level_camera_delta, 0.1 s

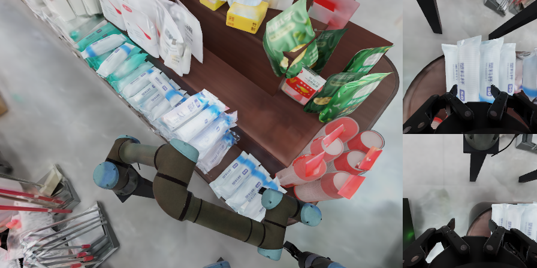R 346 947 -183, 0 100 0, -71 0 70, 88. L 276 1040 50, -24 94 23, -66 -33 67, 88. Camera 1188, -4 93 36, 100 5 0

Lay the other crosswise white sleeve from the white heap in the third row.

R500500500 L501498499500500500500
